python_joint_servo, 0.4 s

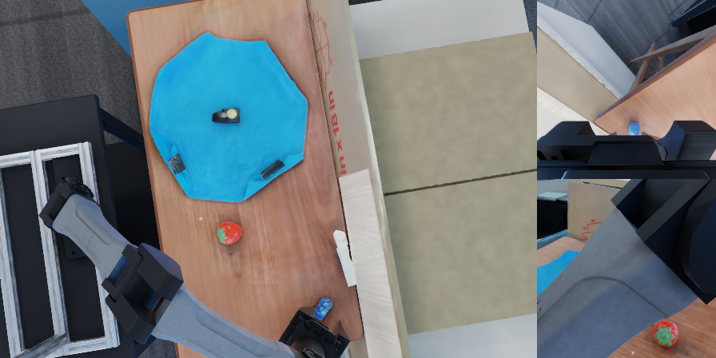R joints -42 139 125 -71 -10 90, 416 -272 30, 18 7 -98, -75 66 -9, 48. Camera 347 -86 1052, 1 7 -100, 99 -16 0
arm.servo_j([-0.728, 2.421, 2.182, -1.240, -0.179, 1.568])
arm.gripper.move(0.048)

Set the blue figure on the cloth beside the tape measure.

arm.servo_j([-0.712, 2.431, 2.163, -1.241, -0.179, 1.563])
arm.gripper.move(0.047)
